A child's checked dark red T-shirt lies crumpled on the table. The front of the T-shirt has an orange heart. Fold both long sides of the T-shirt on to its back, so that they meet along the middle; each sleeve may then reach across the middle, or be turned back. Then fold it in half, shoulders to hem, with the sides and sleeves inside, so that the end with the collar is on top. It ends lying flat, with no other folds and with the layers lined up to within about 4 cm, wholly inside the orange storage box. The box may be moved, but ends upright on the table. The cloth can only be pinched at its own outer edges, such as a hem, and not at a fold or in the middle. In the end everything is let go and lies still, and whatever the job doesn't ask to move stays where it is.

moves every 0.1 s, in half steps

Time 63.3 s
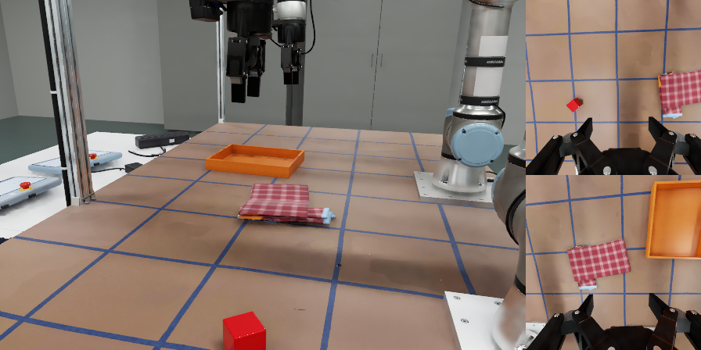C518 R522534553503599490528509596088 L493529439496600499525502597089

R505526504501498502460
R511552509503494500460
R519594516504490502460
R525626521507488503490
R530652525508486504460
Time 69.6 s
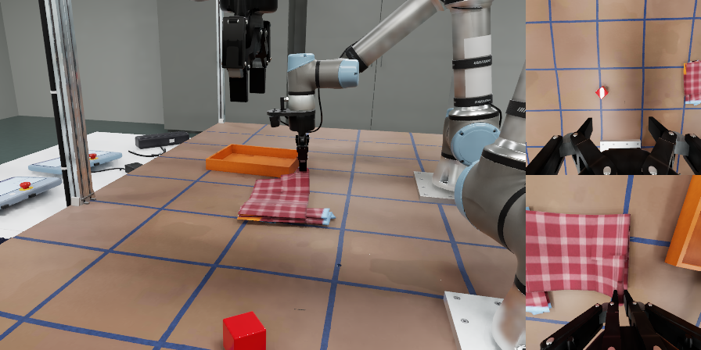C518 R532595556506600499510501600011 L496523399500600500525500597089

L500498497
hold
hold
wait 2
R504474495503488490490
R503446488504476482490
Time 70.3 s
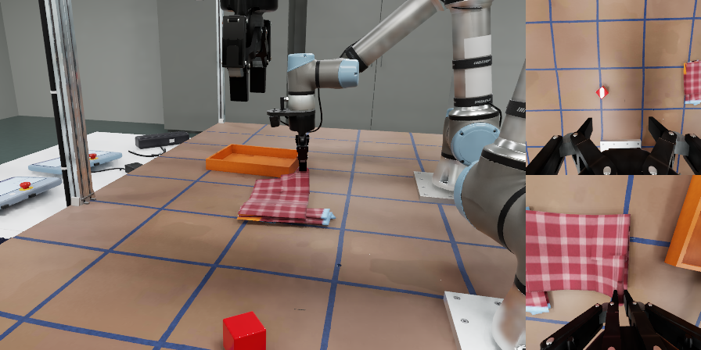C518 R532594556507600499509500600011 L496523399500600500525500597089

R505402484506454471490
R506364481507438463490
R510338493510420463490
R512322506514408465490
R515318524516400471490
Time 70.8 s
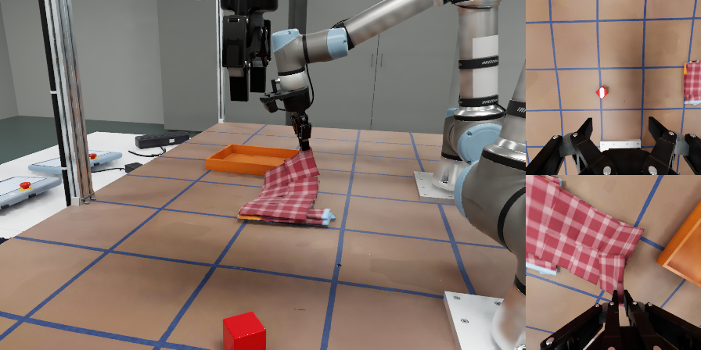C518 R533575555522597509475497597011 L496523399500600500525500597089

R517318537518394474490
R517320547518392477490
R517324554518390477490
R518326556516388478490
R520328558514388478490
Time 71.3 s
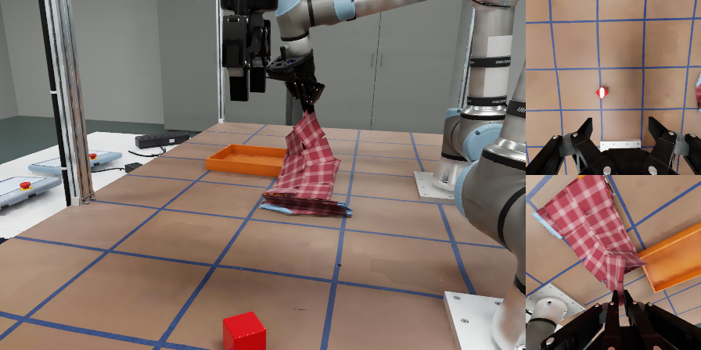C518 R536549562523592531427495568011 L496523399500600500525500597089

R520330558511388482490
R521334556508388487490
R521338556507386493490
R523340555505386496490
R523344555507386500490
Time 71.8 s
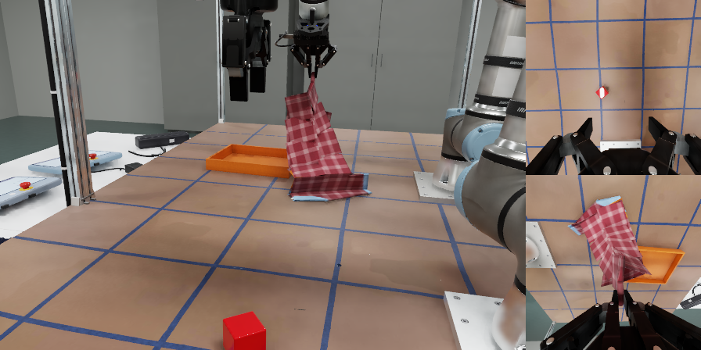C518 R538524570505590543401499515011 L496523399500600500525500597089

R524346554510386500490
R527340557511388502490
R529336560514388502490
R533330565513394501490
R534328567511398502490
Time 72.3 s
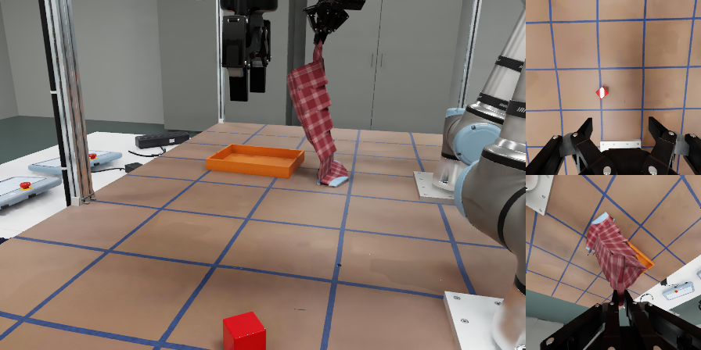C518 R542501579479588542409499458011 L496523399500600500525500597089

R536324570510404503490
R537324572507410503490
R538324573505414504490
R540324575505416504490
R537340567506426505490
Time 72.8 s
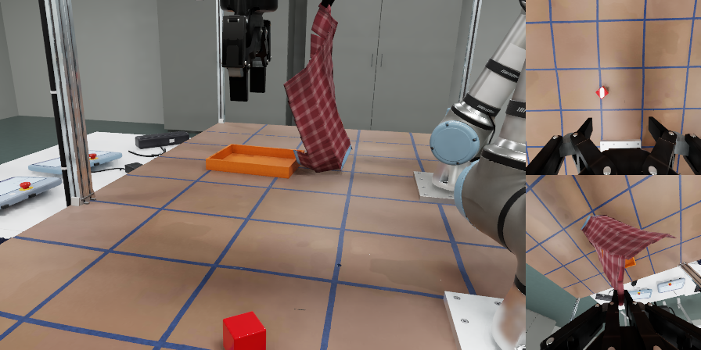C518 R547475590461587530439500421011 L496523399500600500525500597089

R533356560505434506490
R525396541505454506490
R516432525504470505490
R508462514502484503490
R505482506501492502490
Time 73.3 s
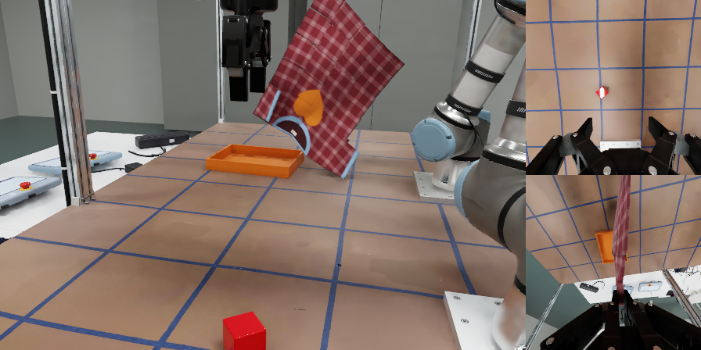C518 R551461596453585522459500409011 L496523399500600500525500597089

R502490503
R501496502
hold
hold
hold
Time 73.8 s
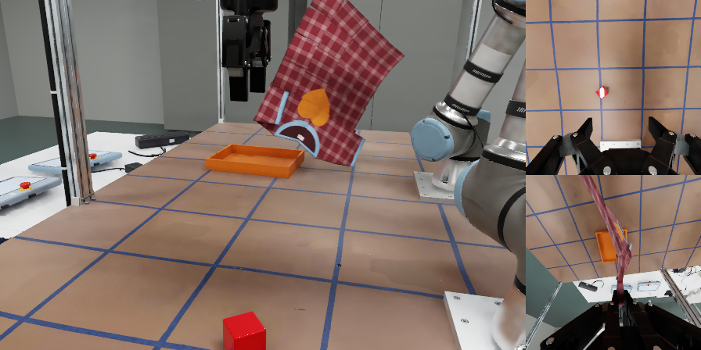C518 R551460597452585521460501408011 L496523399500600500525500597089

hold
hold
hold
hold
hold
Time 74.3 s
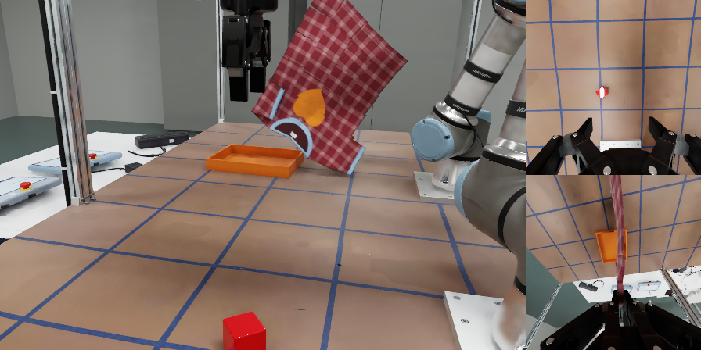C518 R551460597452585521460500408011 L496523399500600500525500597089

hold
hold
hold
hold
hold
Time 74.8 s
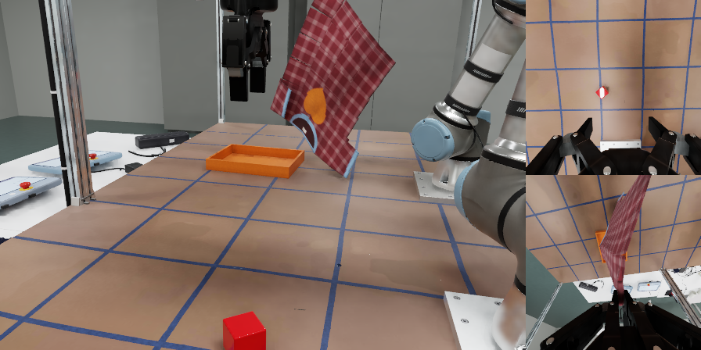C518 R551460597452585521460500408011 L496523399500600500525500597089

hold
hold
hold
hold
hold
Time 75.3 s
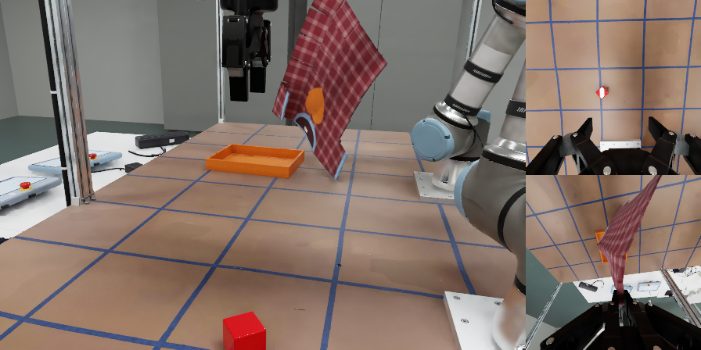C518 R551460597452585521460501408011 L496523399500600500525500597089

hold
hold
hold
hold
hold
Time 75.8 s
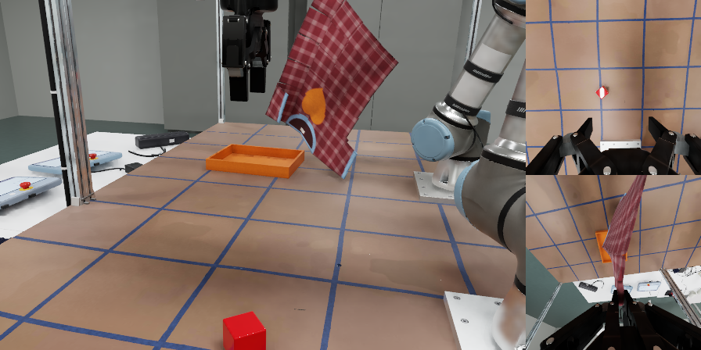C518 R551460597452585521460500408011 L496523399500600500525500597089

hold
hold
hold
hold
hold
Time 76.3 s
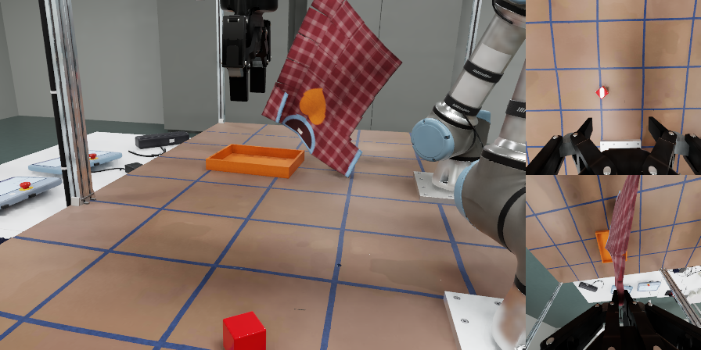C518 R551460597452585521460500408011 L496523399500600500525500597089

hold
hold
hold
hold
hold
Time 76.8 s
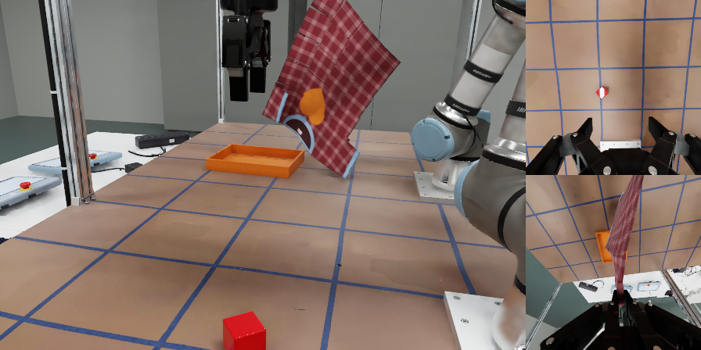C518 R551460597452585521460500408011 L496523399500600500525500597089

hold
hold
hold
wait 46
R493522483
R485544466500502500490
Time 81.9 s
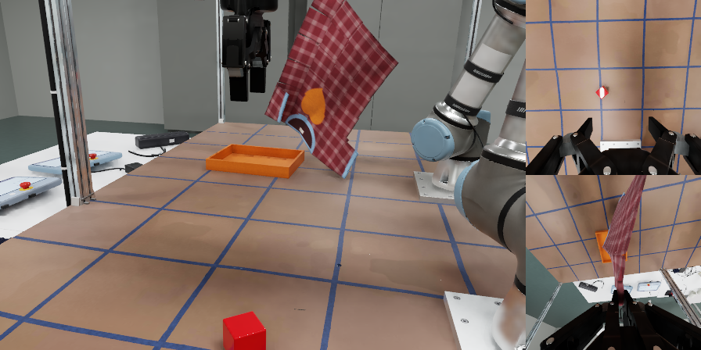C518 R551461596452585521460500408011 L496523399500600500525500597089

R467562427
R454572395
R440568366
R431562347
R429562337
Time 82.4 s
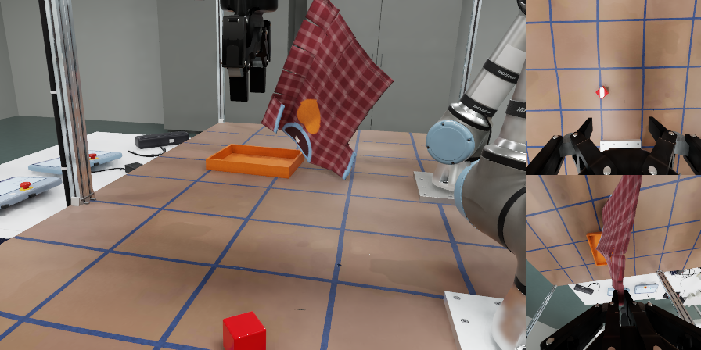C518 R543470581453585522459501409011 L496523399500600500525500597089

R426564334
R426574334
R427580335
R430590338
R432598342
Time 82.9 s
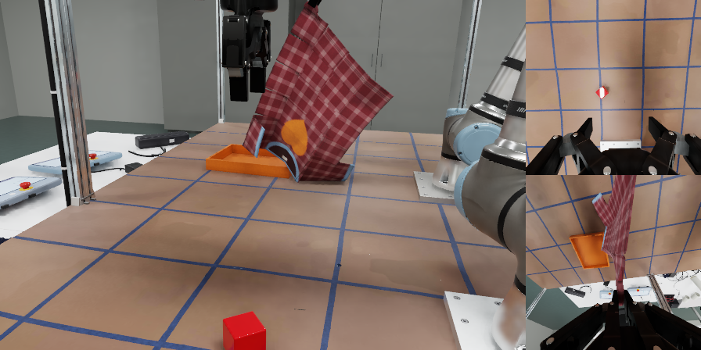C518 R533480559453585522459501409011 L496523399500600500525500597089

R434606348
R435610349
R436616354
R438620357
R441626360
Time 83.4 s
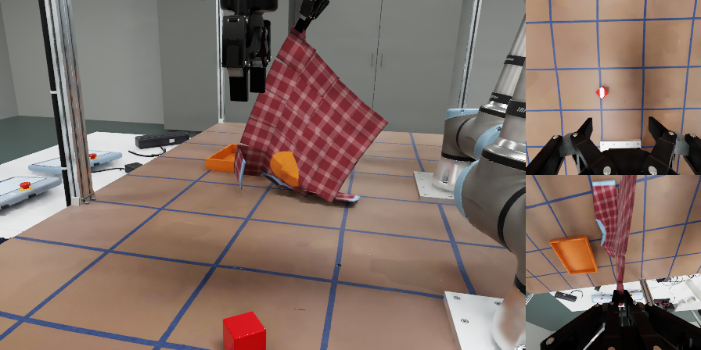C518 R523496537453585522459501409011 L496523399500600500525500597089

R442628362
R442632366
R444636368
R445640370499498498490
R447642373499496498490
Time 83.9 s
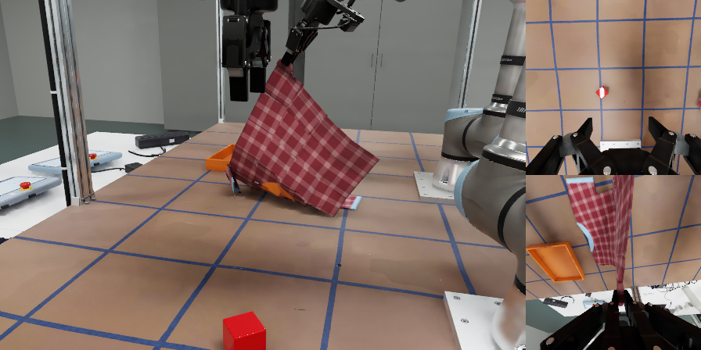C518 R513517514453585522459500409011 L496523399500600500525500597089

R447646376498486497490
R448648377498478494490
R449650379497468492490
R450652380497460490490
R453656384498456487490
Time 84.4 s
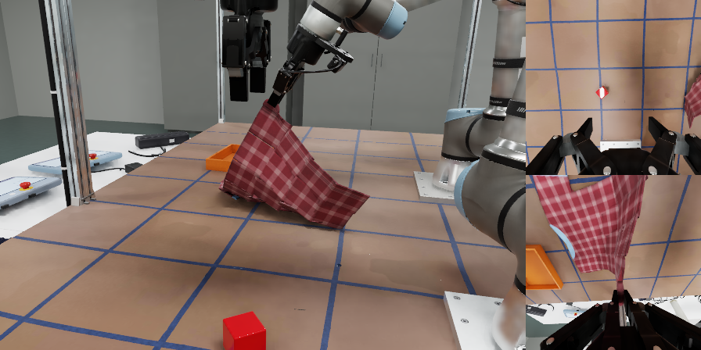C518 R505539496453587515471500404011 L496523399500600500525500597089

R452658386497454482490
R454660390496456478490
R456660391497456475490
R457660393496460471490
R458662395498462467490
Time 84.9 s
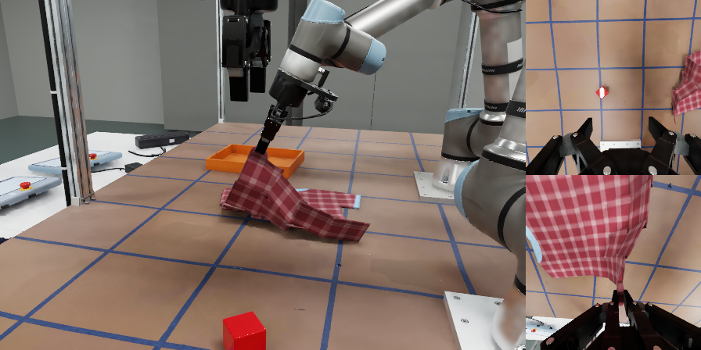C518 R498563480461592503493501400011 L496523399500600500525500597089

R459660399499466464490
R462658404499470461490
R467648413499476461490
R471638422500482463490
R475622432503486466490
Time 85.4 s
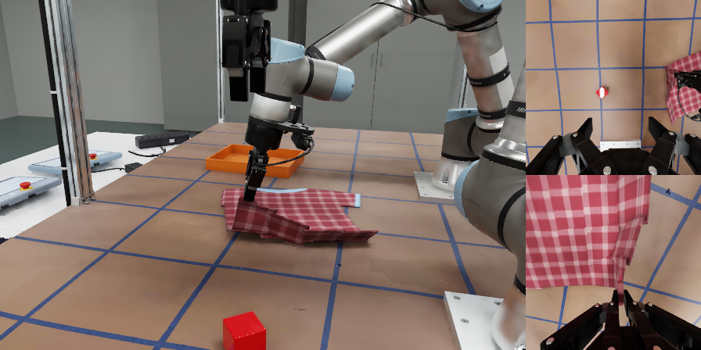C518 R492585466480598498508500400011 L496523399500600500525500597089

R478610439504490468490
R481598450503492470490
R484588455503494473490
R486578461502496476490
R487572465502498479490
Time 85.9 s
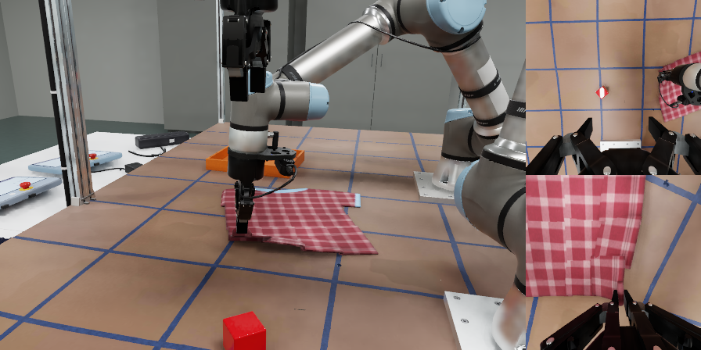C518 R489600458494600499512500401011 L496523399500600500525500597089

R491554474501498484490
R494536482502498489490
R497522490501500494517
R498512494500500497517
R500508497500500497517
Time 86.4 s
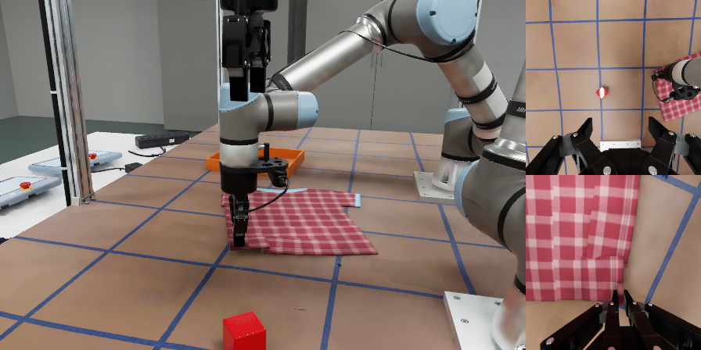C518 R488605456500600500512500401014 L496523399500600500525500597089

R500504497499500498517
R502504499499500498512
hold
hold
hold
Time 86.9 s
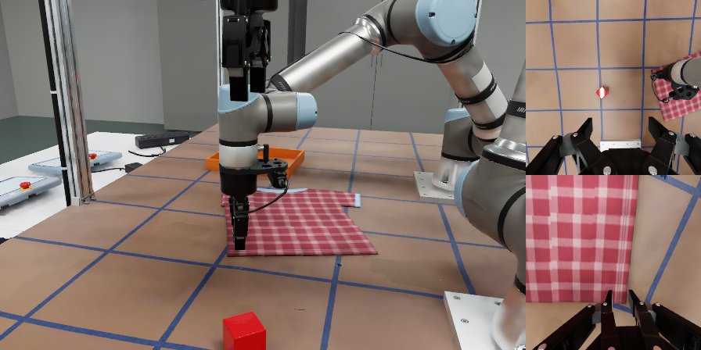C518 R489605455500600500512500401029 L496523399500600500525500597089

hold
hold
hold
hold
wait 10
R497476507
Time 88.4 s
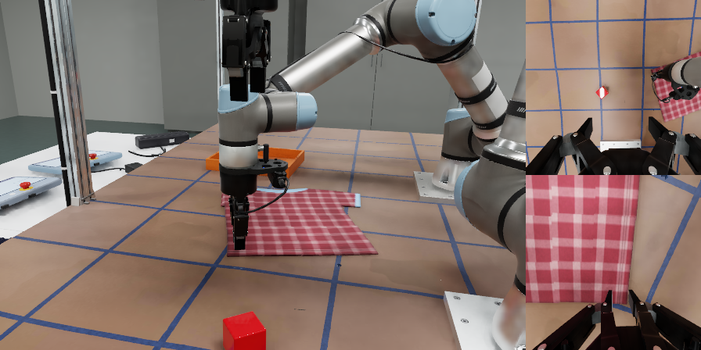C518 R489605456500600500512500401029 L496523399500600500525500597089

R496452515
R493414535500494500500
R488386551500490500500
R485392578501466502506
R480408601501442502506
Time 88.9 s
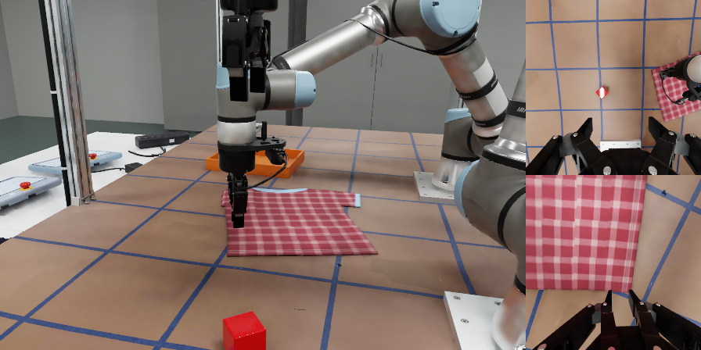C518 R487593461500600500518500402029 L496523399500600500525500597089

R477440615501422502506
R478472622502408499506
R478492622502400499500
R478506622502396499500
R478512622500394500500
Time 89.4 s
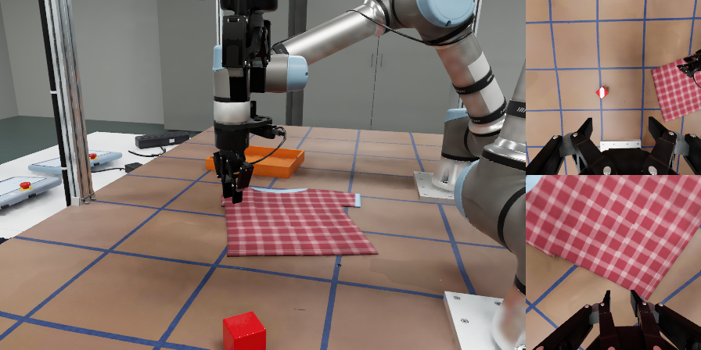C518 R484588479500600500561500420035 L496523399500600500525500597089

R478516622500394500500
R478516622500394500500
R478518622500394500500
R478518622500394500500
R479518621502394499500
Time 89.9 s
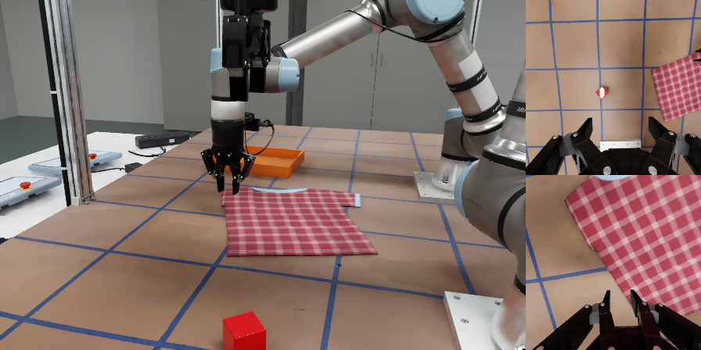C518 R481590495500600500591500459035 L496523399500600500525500597089

R480516609502404499500
R483514596502414499500
R488510568500440500500
R493506545500462500500
R496504525500478500500
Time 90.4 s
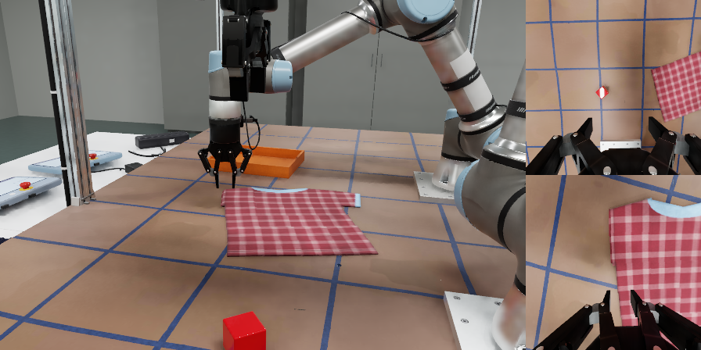C518 R478592510500600501600500503035 L496523399500600500525500597089

R499504513500490500500
R499502506
R500502503
hold
hold
